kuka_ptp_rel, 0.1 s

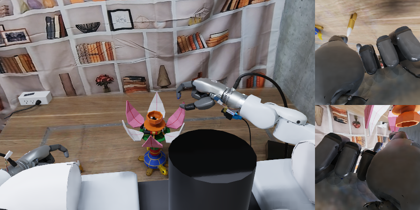R joints -55 -66 -18 -122 -8 8 -1, 510 -79 294, 20 71 -68, -90 -14 -41, 23, tips -31 -155 226, -28 -184 226, -7 -148 128, 12 -151 122, 32 -151 116. L joints 82 62 -2 -87 3 -26 -1, 470 340 88, 20 -67 -71, 96 27 1, 27, tips -41 150 230, -41 186 231, -12 147 136, 10 150 133, 29 151 125. Camera -204 71 813, 80 -8 -59, -10 -99 0

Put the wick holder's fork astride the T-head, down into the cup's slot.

R: GRIP(24.0)
L: PTP_REL {A1 -0.20, A2 -0.24, A3 0.25, A4 0.47, A5 -0.20, A6 -0.08, A7 -0.15}
L: GRIP(28.7)
